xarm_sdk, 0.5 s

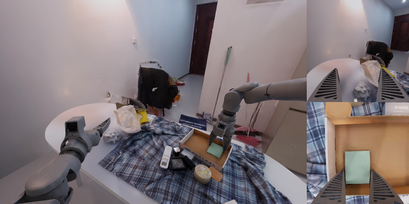R 410 -357 21, 1 1 -100, 69 72 1, 72. L 360 300 255, 97 15 -17, 15 -99 0, 119. Base. Camera -123 25 605, 89 0 -46, -1 -100 -1
right.set_servo_cartesian([409.9, -357.2, 21.4, 179.2, -0.1, 136.2])
right.set_gripper_position(507)
left.set_servo_cartesian([360.0, 300.3, 255.3, -179.8, -80.0, 8.3])
left.set_gripper_position(840)
base.move(0.0, 0.0, 0.0)

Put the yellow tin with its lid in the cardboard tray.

right.set_servo_cartesian([409.3, -360.4, 20.1, 179.5, 0.2, 136.0])
right.set_gripper_position(559)
left.set_servo_cartesian([360.0, 300.3, 255.6, -179.8, -80.0, 8.3])
